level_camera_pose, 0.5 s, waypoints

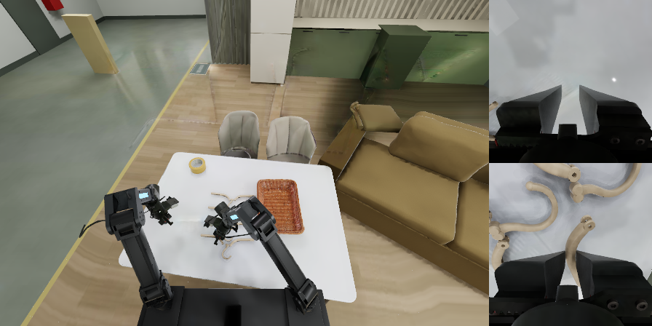R -156 1014 383, -45 89 -10, -33 -27 -90, 12. L -422 933 431, 0 100 -2, -78 1 63, 21. Camera 1052, -1 75 66, 100 1 0
R461753346455589490467473410012 L395733358500600498422501563021

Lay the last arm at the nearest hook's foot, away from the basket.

R461757346455589492465473410000 L395733358499600498422501563022
